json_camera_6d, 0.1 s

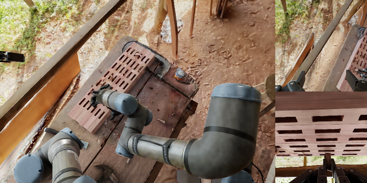R -216 9 951, -58 -13 80, -59 74 -31, 14. L -453 -119 676, 3 -9 100, 100 5 -2, 88. Camera 1004, 2 -37 -93
{"right": {"position": [-0.216, 0.009, 0.951], "rotation": [0.557, 0.657, 0.508, -0.592, 0.743, -0.312], "gripper": 0.014}, "left": {"position": [-0.453, -0.119, 0.676], "rotation": [0.043, -0.995, -0.087, 0.999, 0.045, -0.022], "gripper": 0.088}}

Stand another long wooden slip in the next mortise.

{"right": {"position": [-0.216, 0.008, 0.954], "rotation": [0.559, 0.657, 0.506, -0.592, 0.743, -0.311], "gripper": 0.000}, "left": {"position": [-0.453, -0.119, 0.676], "rotation": [0.043, -0.995, -0.087, 0.999, 0.045, -0.022], "gripper": 0.088}}
